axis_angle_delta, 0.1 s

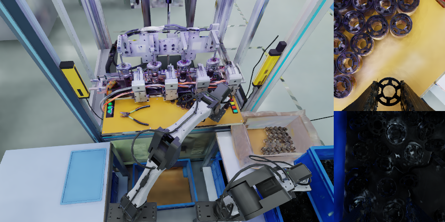R 80 -483 128, 1 -50 -87, -100 -2 0, 36. L 410 -197 247, 36 -31 -88, -66 -75 -1, 23. Camera -96 46 1015, 57 -1 -82, -2 -100 0

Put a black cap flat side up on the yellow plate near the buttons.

right position: 0.2 -1.0 -1.7; rotation: -0.80 -0.60 -0.02 0.6; gripper: 3.5
left position: 0.0 -0.1 -1.6; rotation: -0.81 0.36 0.47 0.6; gripper: 1.9
